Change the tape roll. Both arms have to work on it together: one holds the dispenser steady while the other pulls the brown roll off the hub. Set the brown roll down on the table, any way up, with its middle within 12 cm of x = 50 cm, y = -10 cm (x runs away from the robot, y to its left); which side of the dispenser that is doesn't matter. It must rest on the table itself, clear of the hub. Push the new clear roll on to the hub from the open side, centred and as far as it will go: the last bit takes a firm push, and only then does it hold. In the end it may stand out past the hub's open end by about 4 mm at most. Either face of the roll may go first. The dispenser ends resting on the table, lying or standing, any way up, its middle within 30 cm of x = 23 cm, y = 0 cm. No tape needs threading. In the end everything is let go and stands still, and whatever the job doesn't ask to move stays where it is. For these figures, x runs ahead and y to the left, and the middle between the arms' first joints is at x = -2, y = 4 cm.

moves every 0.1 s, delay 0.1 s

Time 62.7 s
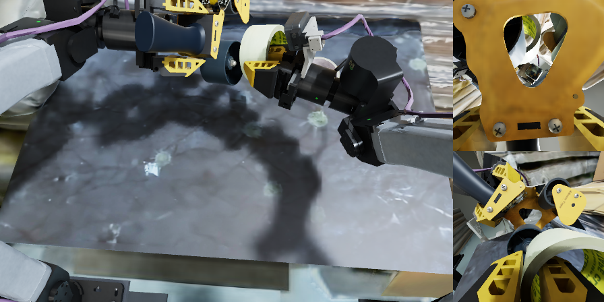C567 R503613337411501545545519587016 L489597334599511496510432572061

hold
hold
hold
R514498495497501498490
R527495489496501495490
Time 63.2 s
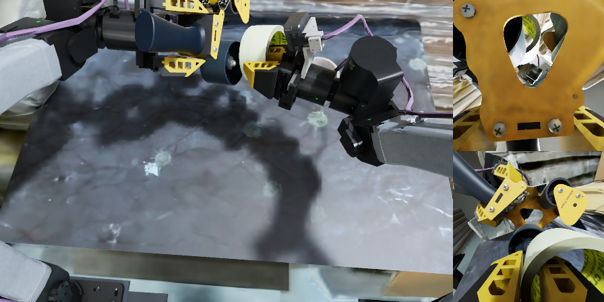C567 R503613337411501545544519588016 L489597334599511496510432572061

R530494487495501494490
R525502486493502490490
R518519484489501485490
R512538481483502480490
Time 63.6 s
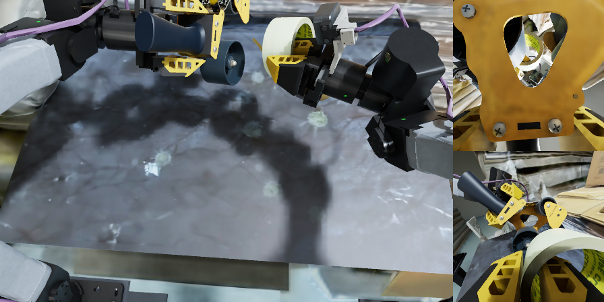C567 R512606333412504548548517586016 L489597334599511496510432572061

R510548482480504477490
R509554482479505475490
R508556483479506474490
R507554482480506473490
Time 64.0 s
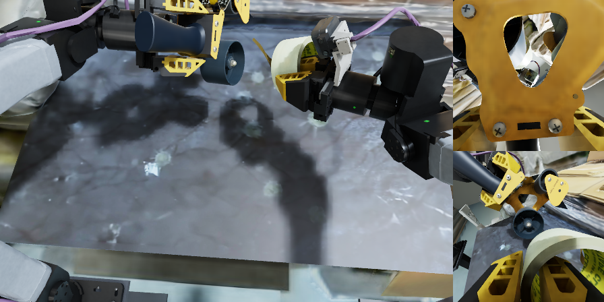C567 R515615328416526548554520582015 L489597334599511496510432572061

R507549481482506473490
R508542482484506474490
R509536484485506474490
R510534484486506474490
